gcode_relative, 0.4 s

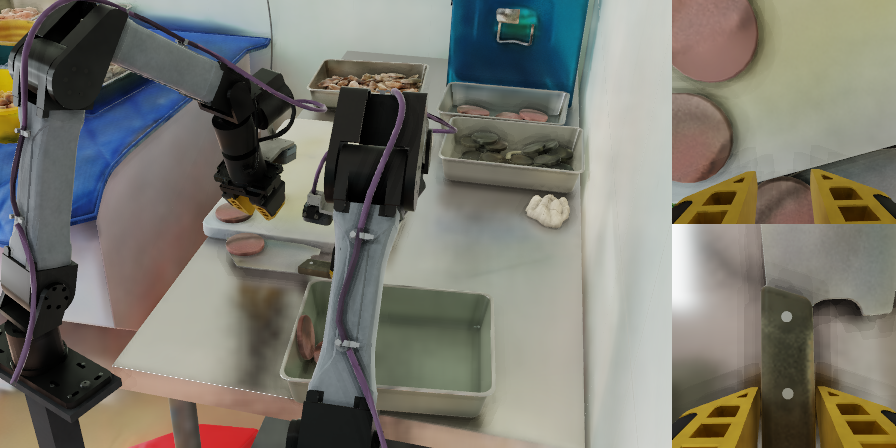R 378 21 26, -18 45 -87, 95 32 -3, 28. L 402 195 59, 30 3 -95, 12 -99 1, 26. Camera -421 -526 687, 70 49 -52, 57 -82 0

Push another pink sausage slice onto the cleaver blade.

T1 G91 G1 X0.1 Y0.0 Z2.1 A0.0 B0.0 C0.0 S0.0
T2 G91 G1 X23.9 Y14.1 Z6.3 A-0.1 B0.1 C10.6 S24.6
